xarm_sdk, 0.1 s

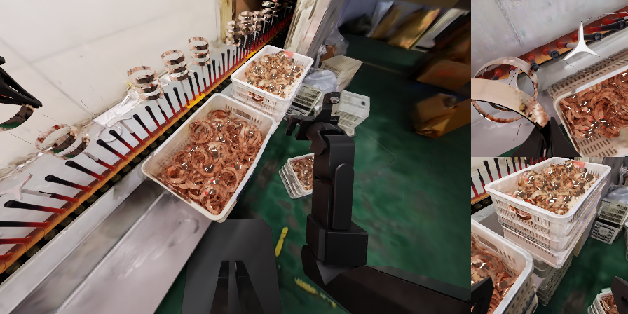R 556 -226 412, 94 1 -35, 1 -100 1, 99. L 481 477 511, 23 -8 -97, 55 -81 20, 5. Base. Camera 219 23 730, 49 -4 -87, -1 -100 4
right.set_servo_cartesian([556.1, -226.2, 412.1, 178.7, -69.7, 1.8])
right.set_gripper_position(845)
left.set_servo_cartesian([480.8, 477.3, 510.9, 168.5, -8.5, 36.1])
left.set_gripper_position(43)
base.move(0.0, 0.0, 0.0)

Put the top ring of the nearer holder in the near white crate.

right.set_servo_cartesian([556.1, -226.2, 412.1, 178.8, -69.6, 1.7])
left.set_servo_cartesian([481.0, 476.2, 510.8, 168.3, -8.5, 36.0])
left.set_gripper_position(0)
